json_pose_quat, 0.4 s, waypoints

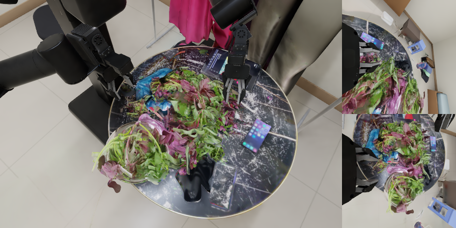R 219 -142 187, 35 4 -94, 5 -100 -2, 57. L 521 93 173, 44 -55 -71, -88 -41 -22, 32. Camera 616 -342 829, -29 34 -89, 74 67 1
{"right": {"position": [0.219, -0.142, 0.187], "rotation": [0.016, -0.983, -0.020, -0.179], "gripper": 0.057}, "left": {"position": [0.521, 0.093, 0.173], "rotation": [0.108, 0.757, -0.531, 0.365], "gripper": 0.032}}

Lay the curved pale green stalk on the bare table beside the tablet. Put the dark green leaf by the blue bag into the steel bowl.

{"right": {"position": [0.157, -0.105, 0.145], "rotation": [0.002, -0.999, -0.011, -0.052], "gripper": 0.056}, "left": {"position": [0.504, 0.036, 0.174], "rotation": [0.120, 0.639, -0.700, 0.296], "gripper": 0.031}}
